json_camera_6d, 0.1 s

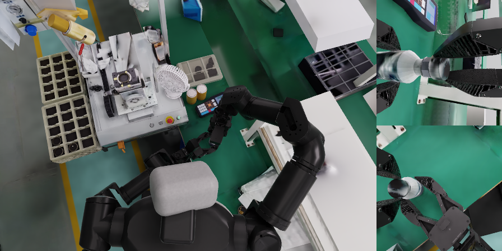R 135 39 1192, -4 42 91, -95 -30 9, 33. L 138 70 1280, 80 -35 49, 52 81 -27, 48. Camera 1293, 1 -33 -95
{"right": {"position": [0.135, 0.039, 1.192], "rotation": [-0.308, 0.860, -0.407, -0.951, -0.296, 0.093], "gripper": 0.033}, "left": {"position": [0.138, 0.070, 1.280], "rotation": [0.301, -0.475, -0.827, 0.523, 0.807, -0.273], "gripper": 0.048}}

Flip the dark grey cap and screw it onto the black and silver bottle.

{"right": {"position": [0.136, 0.042, 1.197], "rotation": [-0.309, 0.860, -0.406, -0.950, -0.297, 0.093], "gripper": 0.020}, "left": {"position": [0.138, 0.070, 1.280], "rotation": [0.302, -0.476, -0.826, 0.523, 0.807, -0.274], "gripper": 0.033}}
